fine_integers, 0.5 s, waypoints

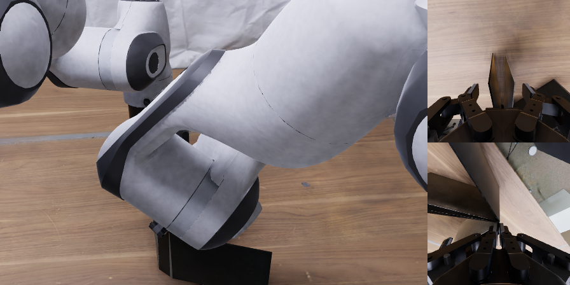R 362 28 147, 31 36 -88, -74 67 2, 3. L 519 49 106, -25 0 -97, -4 -100 1, 70. Camera -208 4 824, 75 -7 -66, -9 -100 0
36241,2750,14670,-10762,24569,2970,307,51923,4863,10610,31139,-660,-4000,7017

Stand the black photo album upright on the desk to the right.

36241,2772,14673,-10762,24579,2971,35,52142,4305,10129,31098,-266,-4141,7041
